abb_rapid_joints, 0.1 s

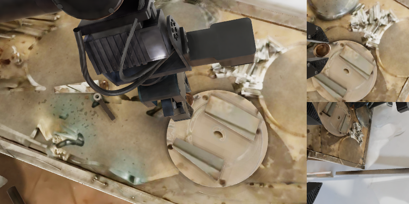R joints 59 -8 -45 -159 -26 43 33, 262 -326 162, 77 23 -60, 28 -96 -1, 103. L joints -70 10 -73 -82 99 86 36, 396 -57 63, 8 -16 -98, -90 -44 0, 30. Camera 222 -151 707, 23 21 -95, 35 -93 -12
T_ROB_R: MoveAbsJ [58.9,-7.5,-45.0,-159.1,-25.8,42.9,33.4], vmax, fine, tool0;
T_ROB_R: g_MoveTo 103.0;
T_ROB_L: MoveAbsJ [-70.4,10.2,-73.3,-82.2,98.6,85.7,35.7], vmax, fine, tool0;
T_ROB_L: g_MoveTo 30.3;

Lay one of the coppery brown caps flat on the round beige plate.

T_ROB_L: MoveAbsJ [-69.2,7.8,-74.1,-78.3,102.5,83.3,41.9], vmax, fine, tool0;
T_ROB_L: g_MoveTo 16.0;
